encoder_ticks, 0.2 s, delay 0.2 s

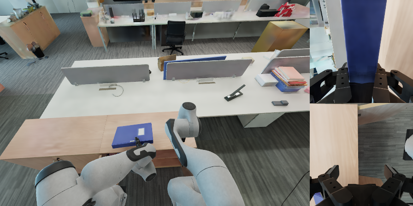R joints 0 -40 0 -155 1 112 44, 321 -247 718, -4 2 -100, -100 -1 4, 85. L joints -32 -14 -24 -167 87 123 -100, 340 76 604, 84 34 -42, -43 -6 -90, 35. Camera -45 -65 1558, 62 -2 -78, -5 -100 -2
2047,1594,2046,289,2060,3323,2550,85,1684,1891,1772,147,3040,3445,907,35

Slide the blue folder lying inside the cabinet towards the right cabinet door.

2091,1645,2047,232,2088,3394,2519,65,1704,1690,1929,141,2982,3671,1220,0
